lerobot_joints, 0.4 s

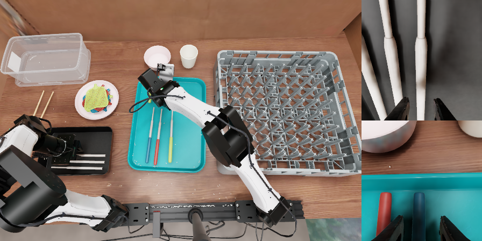R joints 42 144 117 -35 30 41, 495 84 40, 65 -7 -76, -10 -99 1, 30. L joints 42 104 61 -55 6 -45, 214 420 38, -2 -18 -98, 100 -3 -1, 23. Camera 70 35 793, 33 0 -94, -2 -100 -1
{"right_j1.pos": 42.1, "right_j2.pos": 144.4, "right_j3.pos": 116.6, "right_j4.pos": -34.8, "right_j5.pos": 29.6, "right_j6.pos": 41.0, "right_grip.pos": 32, "left_j1.pos": 42.3, "left_j2.pos": 104.1, "left_j3.pos": 61.3, "left_j4.pos": -54.9, "left_j5.pos": 6.4, "left_j6.pos": -45.2, "left_grip.pos": 25}

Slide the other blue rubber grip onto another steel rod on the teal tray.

{"right_j1.pos": 42.2, "right_j2.pos": 144.1, "right_j3.pos": 116.2, "right_j4.pos": -34.4, "right_j5.pos": 29.3, "right_j6.pos": 41.0, "right_grip.pos": 33, "left_j1.pos": 42.3, "left_j2.pos": 104.1, "left_j3.pos": 61.3, "left_j4.pos": -54.9, "left_j5.pos": 6.4, "left_j6.pos": -45.2, "left_grip.pos": 25}
